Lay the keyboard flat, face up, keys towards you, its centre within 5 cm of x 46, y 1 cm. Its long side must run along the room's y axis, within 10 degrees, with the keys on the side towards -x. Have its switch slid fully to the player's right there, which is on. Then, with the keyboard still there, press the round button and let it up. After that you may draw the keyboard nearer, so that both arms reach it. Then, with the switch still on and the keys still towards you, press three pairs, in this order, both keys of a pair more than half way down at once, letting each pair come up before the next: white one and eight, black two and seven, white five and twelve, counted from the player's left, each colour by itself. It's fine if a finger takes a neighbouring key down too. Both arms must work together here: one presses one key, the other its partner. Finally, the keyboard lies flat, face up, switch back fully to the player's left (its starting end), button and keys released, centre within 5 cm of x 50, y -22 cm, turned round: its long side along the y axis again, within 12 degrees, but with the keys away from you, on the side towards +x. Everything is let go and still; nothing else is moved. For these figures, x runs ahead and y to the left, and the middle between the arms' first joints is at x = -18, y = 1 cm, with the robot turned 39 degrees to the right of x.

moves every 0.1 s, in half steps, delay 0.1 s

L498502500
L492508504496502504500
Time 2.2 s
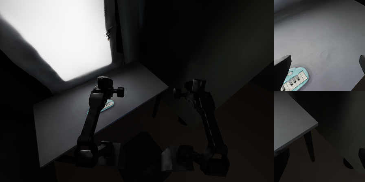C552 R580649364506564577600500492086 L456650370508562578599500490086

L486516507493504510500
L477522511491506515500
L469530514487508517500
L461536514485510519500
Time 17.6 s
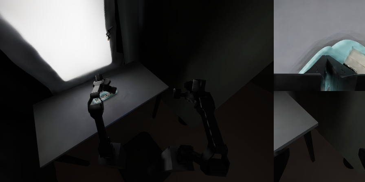C552 R580649364506564576600500492086 L432709419521582554594499465000

L502498502
L504490502
L498488494
L489484489
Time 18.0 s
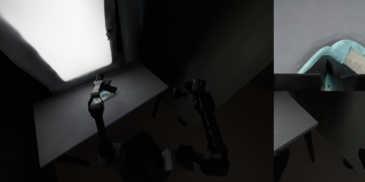C552 R580649364506564576600500492086 L433708419521582553594498465000

L485486487
L487492489
L489496491
L492498492
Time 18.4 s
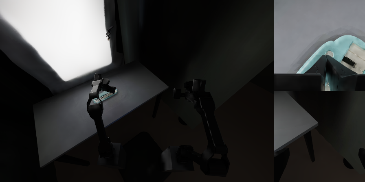C552 R580649364506564576600500492086 L430706417521582553594498465000

L494496492
L494496492
L494498492
L494498494
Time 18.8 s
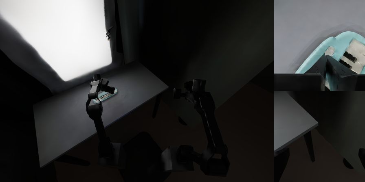C552 R580649364506564576600500492086 L429706415521582553594498465000

L494498494
L496498494
L496498494
L494496494
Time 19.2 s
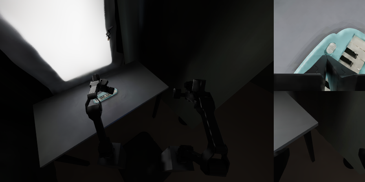C552 R580649364506564576600500492086 L427706414521582553594498465000

L494496494
L494496492
L494498492
L494496494
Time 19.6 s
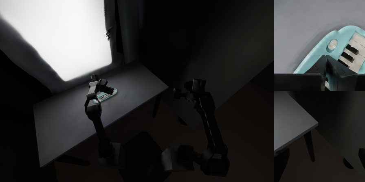C552 R580649364506564576600500492086 L426705413521582553594498465000

L496498496
hold
hold
hold
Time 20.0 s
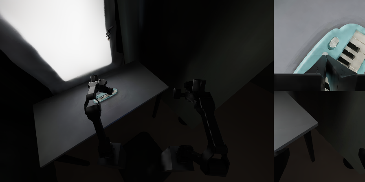C552 R580649364506564576600500492086 L425705412521582553594498465000

hold
L504504508
L507506518
L509510518
L507514516
L502514508
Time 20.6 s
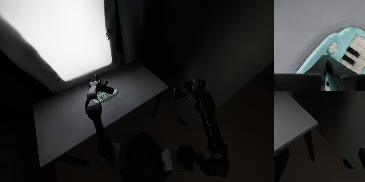C552 R580649364506564576600500492086 L427706414522582553593498464000

L498510504
L498510500
L498508500
L500508500
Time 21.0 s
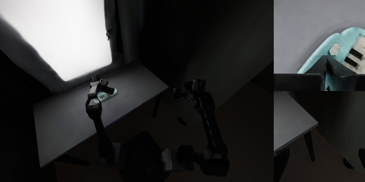C552 R580649364506564576600500492086 L427709415522582553593498465000

L500506502
L498506500
L498506500
L498504500
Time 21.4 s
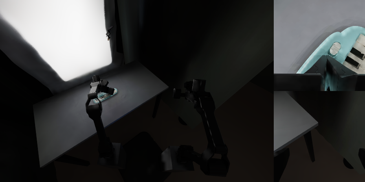C552 R580649364506564576600500492086 L427709415521582553593499465000

L500504500
L498494500
L500486500
L500476500500500502540
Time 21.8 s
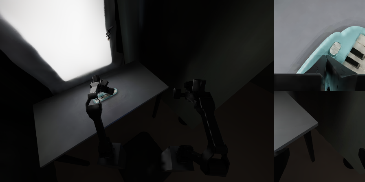C552 R580649364506564576600500492086 L427709415522582553593498465000

L500470500500500502540
L500470500500500500540
L500468500500500500540
L498480500500498500539
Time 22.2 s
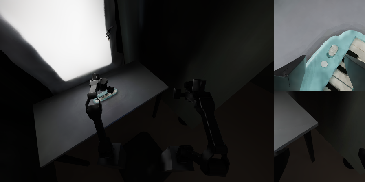C552 R580649364506564576600500492086 L427704415521583552594499465053

L500490500502500500528
L500500500500500500507
hold
hold
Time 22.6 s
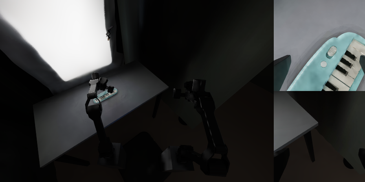C552 R580649364506564576600500492086 L427703415521582552594498465086

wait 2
L496500498500502502500
L485502491498506504500
L473508481494510508500
L461510474491518513500
